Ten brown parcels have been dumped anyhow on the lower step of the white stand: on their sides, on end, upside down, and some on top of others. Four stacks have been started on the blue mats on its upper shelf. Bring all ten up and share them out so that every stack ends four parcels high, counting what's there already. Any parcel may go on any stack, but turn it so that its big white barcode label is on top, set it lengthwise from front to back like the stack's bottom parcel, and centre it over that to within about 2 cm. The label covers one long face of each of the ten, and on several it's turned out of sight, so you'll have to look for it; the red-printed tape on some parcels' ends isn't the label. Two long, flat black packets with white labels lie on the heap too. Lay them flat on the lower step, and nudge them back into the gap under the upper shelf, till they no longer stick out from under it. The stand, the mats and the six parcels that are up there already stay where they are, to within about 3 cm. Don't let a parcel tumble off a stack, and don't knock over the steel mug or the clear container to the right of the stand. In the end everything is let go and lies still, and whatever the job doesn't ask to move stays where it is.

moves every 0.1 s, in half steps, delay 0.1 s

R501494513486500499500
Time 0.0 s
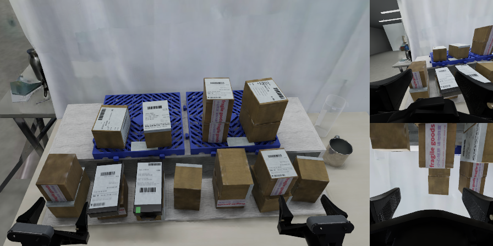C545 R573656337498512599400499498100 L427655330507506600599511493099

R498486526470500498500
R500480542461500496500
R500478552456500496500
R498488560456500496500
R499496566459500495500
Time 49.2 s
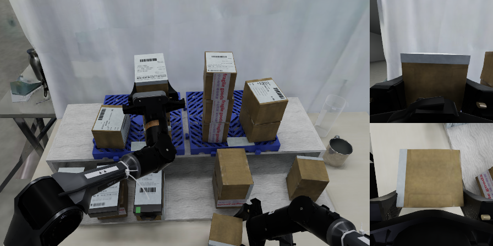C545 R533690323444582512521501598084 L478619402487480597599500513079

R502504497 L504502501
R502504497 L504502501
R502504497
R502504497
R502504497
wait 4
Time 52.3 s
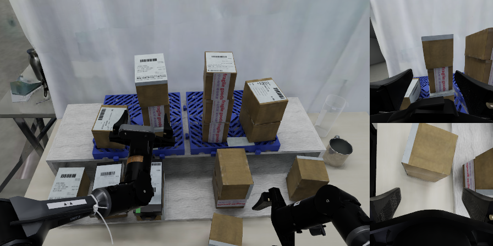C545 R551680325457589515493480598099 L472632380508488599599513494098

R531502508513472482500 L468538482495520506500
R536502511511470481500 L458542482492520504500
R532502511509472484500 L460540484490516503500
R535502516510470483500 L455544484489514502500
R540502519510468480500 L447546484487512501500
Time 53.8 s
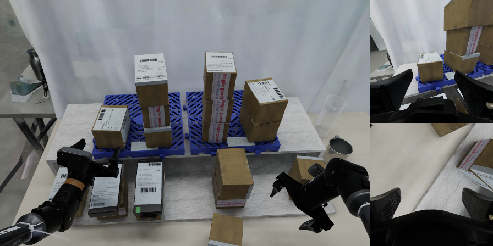C545 R573679341481597515436476573099 L438654373519513597598508480098

R550486544510470480500 L452548478478494496500
R553484550510466480500 L446552476475492497500
R546484543510472483500 L455544480478494496500
R549482548510470480500 L454548474475492497500
R555480554510466480500 L451552469474490496500
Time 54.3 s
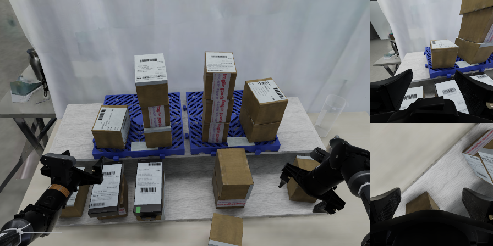C545 R581676349488598516421481558099 L427662369514526595599504484098

R544484544507472483500 L460542474478492496500
R546482548508470481500 L459548468476490495500
R550480554508466479500 L455550463474488496500
R543484543507472483500 L466542468478490496500
R541484542507472483500 L469542468478490496500
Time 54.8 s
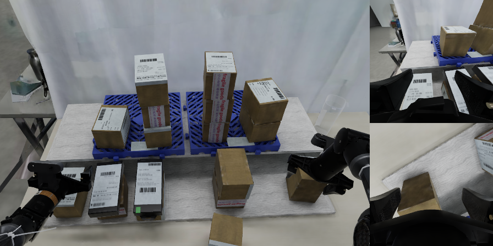C545 R589674359495598519409488539099 L417670363507540591600500493098

R538484540506474485500 L470540466478488496500
R538484543507472483500 L469542465478488496500
R529486531505480486500 L480534473482492497500
R526494526505484489500 L485530477486494499500
R522496524504486491500 L486528478488494499500
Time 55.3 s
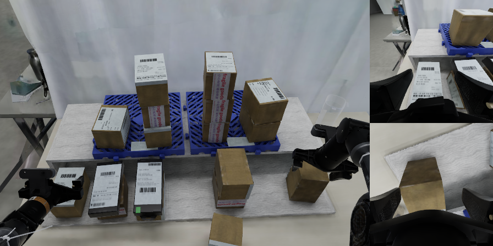C545 R594672365499598521404494526099 L412675359502550587600499499098

R522498524504486491500 L488526479488492499500
R522498521504486491500 L488526482488494499500
R520498520504488491500 L488524482488494499500
R519496518506490492500 L490522483491496499500
R519496518506490492500 L490522483491494499500
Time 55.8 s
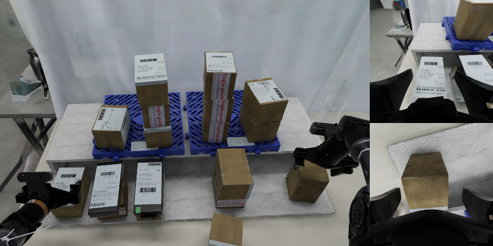C545 R596673369501598521402497518099 L409678356499554584600499502098

R519496518506490492500 L492522484491494499500
R517496515505492494500 L495520486491496499500
R513494509504496495500 L498516489494498498500
R511492508 L501514491
R510492507 L502512494
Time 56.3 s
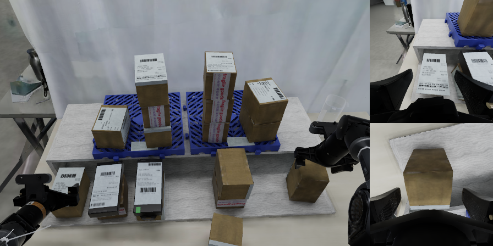C545 R598674370502597522401499515099 L408679355497556583600499504098

R509492504 L502512494
R509494504 L502510494
R508494503 L502510494
R505494504 L502508497
R502496501 L501504498
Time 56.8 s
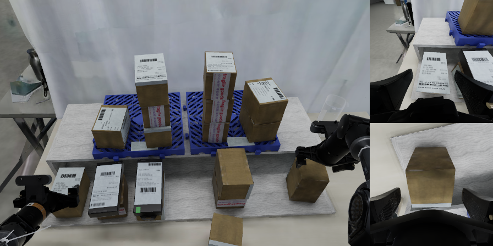C545 R599673371503597523401500514099 L408680354497557582600499505098

hold
hold
hold
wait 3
R500524503494500501500 L501520508494502498500
R503550507490500500500 L502538514488506499500
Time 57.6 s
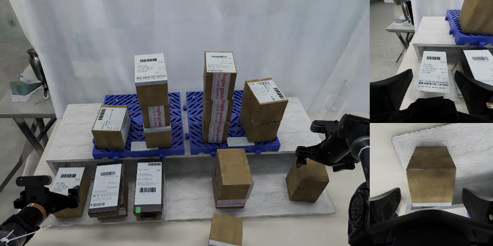C545 R599673371503597523401500514099 L408681354497558581600498505098

R501568508486500502500 L499544519487504501500
R499570504483500503500 L498538523489504502500
R496564499483500503500 L498526523493500503500
R494546495489500502500 L495514516
R492538494490500503500 L495512514496500502500
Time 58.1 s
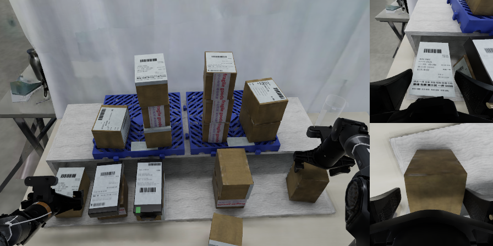C545 R600684373503599516401501514099 L409691356500566575600497503098

R492536494490502503500 L495510514
R492538494490502503500 L496512512496500502500
R492536494490502503500 L496510512
R492534494490500503500 L496508512496500502500
R492532494490500503500 L496506512
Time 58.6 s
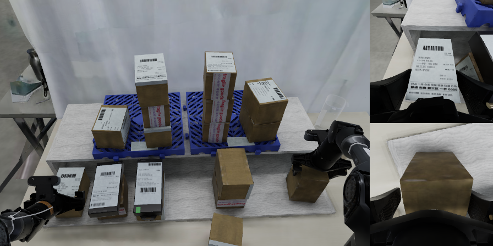C545 R601688373502599513401501514099 L408694357500569573600497503098

R492532494490500503500 L499506512496500502500
R492526494492500501500 L499506509
R491520496494500501500 L497502508
R491514496 L497498508
R492512494 L497496508
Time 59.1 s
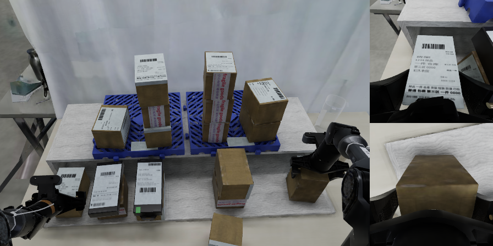C545 R600691373502599511401501513099 L408696357500570571600497503098

R492512494 L497494508
R492514494494502501500 L498496506
R493512493
R495508494
R498504496
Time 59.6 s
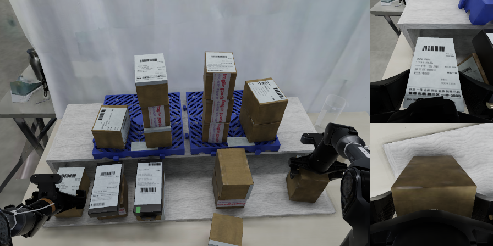C545 R600692373502600510401501514099 L408695358499570572600498503098

hold
hold
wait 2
R500500497499500502461 L500500500500500500461
R500500497499500502461 L500500500500500500461
R501500498499500502475 L500500500500500500475
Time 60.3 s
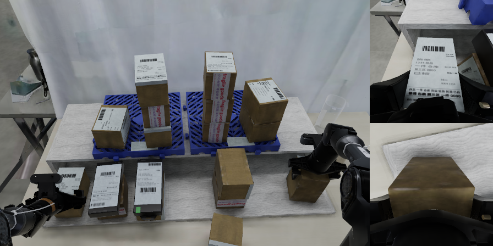C545 R599692373502600509401501514079 L408695359499570572600498503079

R500500500500500500482 L498500499500500500481
R500500500500500500483 L498500499500500500482
R500500500502500501483 L500500500500500500483
R500500500500500500483
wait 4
R500482493 L500494483
R501464486 L501490468
R499436477507502497490 L504480464
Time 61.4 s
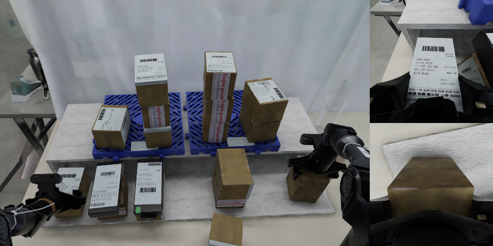C545 R599692372502600508401501514077 L408695357500570571600498503077

R500410476514502495490 L505470466503500500490
R503418490517502493490 L504470481
R502404494528502488490 L505452489512500501490
R501388491535504486490 L505436494516500505490
R499372492545504483490 L505414494525500510490
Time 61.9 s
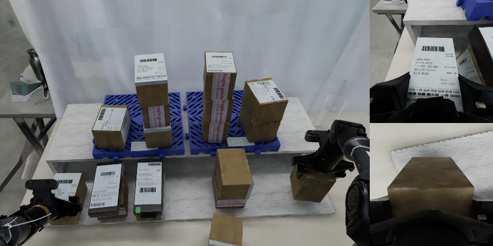C545 R598679367505599515401502515077 L408690351498570571600500503077

R496366495550504482490 L504404495528500515490
R493370500552504483490 L504398501532498521490
R491372506553504484490 L501398506532498523490
R487372511556502484490 L505394511534498522490
R486372512558500485490 L505388514534496522490
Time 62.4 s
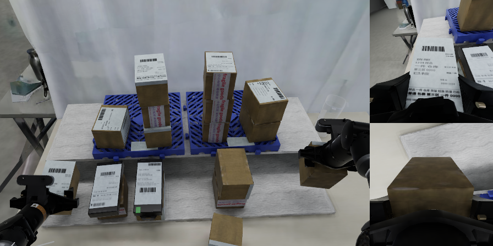C545 R596657364514590540402507519077 L408674351489556582599513504077

R484372515559498486490 L506376519534496517490
R480370518559498486490 L505366524534494515490
R475370521561496487490 L513362527530494509490
R474370523563494488490 L519360528525496506490
R470370525563490491490 L528368530513500499490
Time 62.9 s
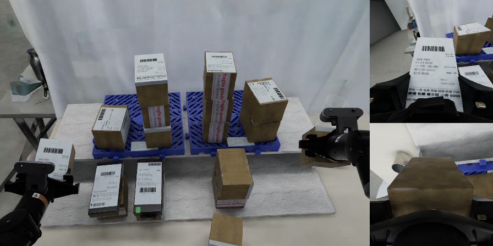C545 R592639366519574565402508520077 L411653356482539590597523510077

R466370527565488492490 L537378531506502492490
R474394523551490495490 L535412523505506494490
R485418517538494495490 L524444515506506495490
R495438511527498497490 L513466507508504499490
R498446506522498496490 L511470505510504500490
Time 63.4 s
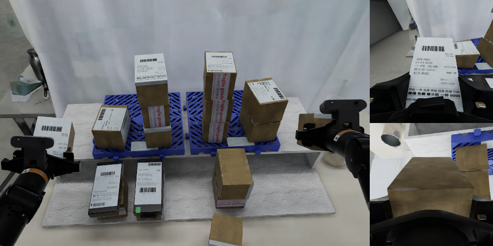C545 R588630369517561578402506517077 L414642359482542589597520510077

R498444506522498496490 L510468507511504498490
R498444506522498496490 L510466507512504501490
R498450506520498497490 L508468506512504501490
R498462506514498498490 L508474506510504500490
R499474504508500499490 L505482504507504500490
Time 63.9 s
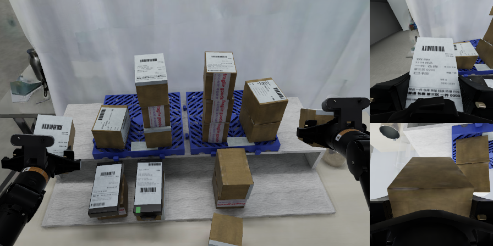C545 R588624370517554582402505517077 L415639360483539590597520510077

R499488502 L504488501
R500496500 L501494498
L497498498
L498498499
hold
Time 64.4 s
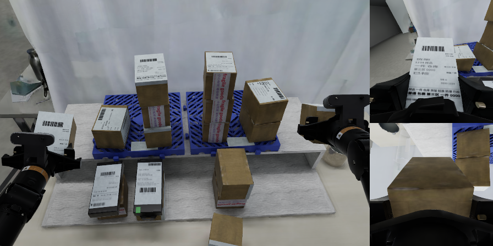C545 R587623370517553583402506517077 L416638360484537591598520509077

hold
hold
R488482506510496500490 L511488508497502498490
R477462515522492501490 L524474518494504495490
R463444527534486500490 L541466532486506492490
R455438534539484501490 L554470544478508489490
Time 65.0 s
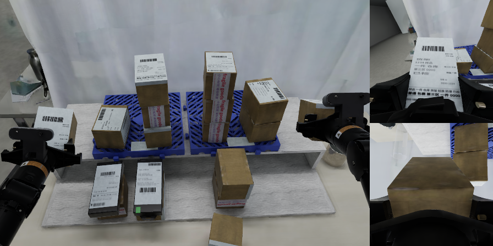C545 R585617372514545588401504514077 L419632363487537592598517507077

R450444543539482501490 L560480553472510487490
R449452547539482501490 L562488557469510488490
R464476536524488500490 L543502539476508492490
R463488547522486501490 L541506542475506494490
R460496562522484501490 L543506550473506493490
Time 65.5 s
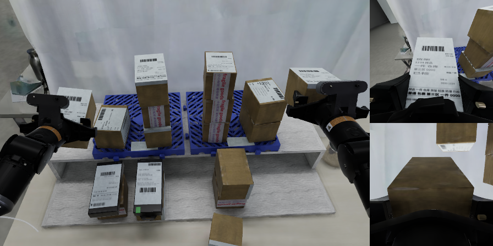C545 R576604379504520598400501504077 L429626373495551586600510500077

R467504553516488502490 L536506543477504494490
R465508561518486503490 L536508546479506495490
R464510567519486504490 L536510553477506494490
R468512561516488502490 L530510547480506493490
R470518565516488502490 L533514551480506493490
